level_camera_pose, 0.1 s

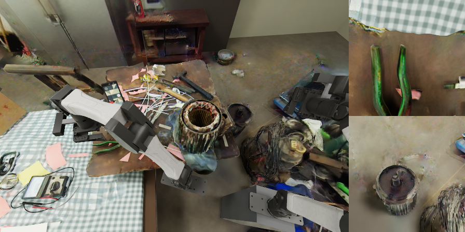R 479 512 341, 17 68 71, 97 2 -25, 74. L -321 613 305, -12 99 -5, -25 2 97, 74. Camera 728, -1 84 54, 100 1 0
R620628335517568571597502475074 L420653326488599495475502597074

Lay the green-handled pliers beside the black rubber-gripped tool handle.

L418661323496600497474501596074
